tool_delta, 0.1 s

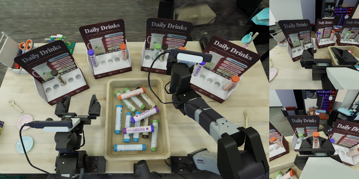R 201 622 471, 23 19 95, 97 -4 -23, 27. L -246 666 278, 0 4 100, 100 1 0, 93. Camera 844, -1 90 43, 100 2 0

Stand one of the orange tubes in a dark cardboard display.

R491502530500507501484 L500500500
